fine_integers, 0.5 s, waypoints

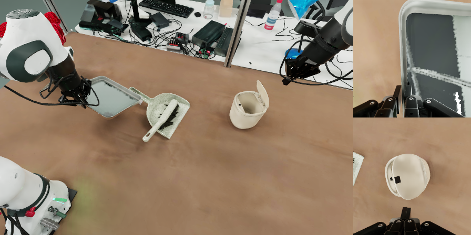R 605 -204 303, -6 27 -96, 31 -91 -27, 0. L 339 499 210, 0 -1 -100, 97 -26 1, 7. Camera 21 10 798, 53 18 -83, 32 -95 0
60472,-20439,30328,-28308,-4577,182,43,33948,49865,21033,24864,19022,-63,695

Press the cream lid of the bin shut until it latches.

65412,-18732,26776,-27962,-7387,1026,8,28203,67051,17697,23500,21190,-365,11
